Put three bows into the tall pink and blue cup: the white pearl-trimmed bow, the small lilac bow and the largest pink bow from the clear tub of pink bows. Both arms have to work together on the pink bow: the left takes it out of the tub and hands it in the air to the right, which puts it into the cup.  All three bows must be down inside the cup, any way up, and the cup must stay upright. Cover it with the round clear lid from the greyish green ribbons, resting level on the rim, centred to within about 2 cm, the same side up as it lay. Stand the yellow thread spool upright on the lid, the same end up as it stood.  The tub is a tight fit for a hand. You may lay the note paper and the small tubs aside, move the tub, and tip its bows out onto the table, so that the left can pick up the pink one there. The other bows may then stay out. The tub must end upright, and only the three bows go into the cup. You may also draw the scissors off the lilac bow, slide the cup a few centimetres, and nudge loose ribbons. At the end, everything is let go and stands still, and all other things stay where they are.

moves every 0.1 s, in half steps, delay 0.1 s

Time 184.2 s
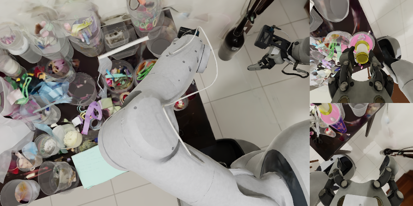C578 R592697339443577528544500590120e703666305 L531706327506597523597500475038e497596257

L497522500
L497518500
L496510502500498500526
L497504500500498500526
L497500500502500501522
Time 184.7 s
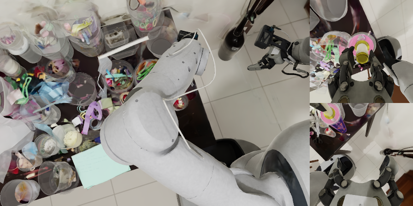C578 R592697339443577528544500590120e703666305 L531709327506597523597499475049e497598259

L499500502502500501505
hold
hold
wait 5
L498470493
L495442486
